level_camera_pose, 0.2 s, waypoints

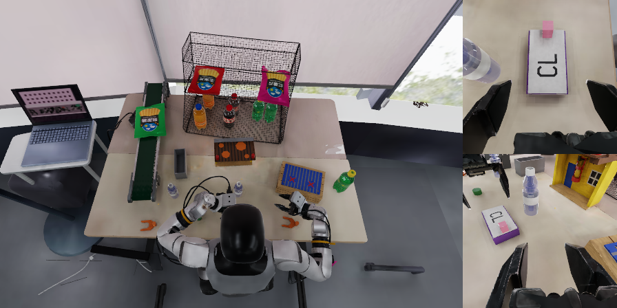R 218 1033 392, -79 41 46, 49 -3 87, 39. L 23 1072 365, 68 74 3, 5 0 -100, 82. Camera 1126, 2 86 51, 100 -2 0
R554758348421541546549497587039 L506768341568574503505500400082

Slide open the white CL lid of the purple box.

R548759346415542530532498595035
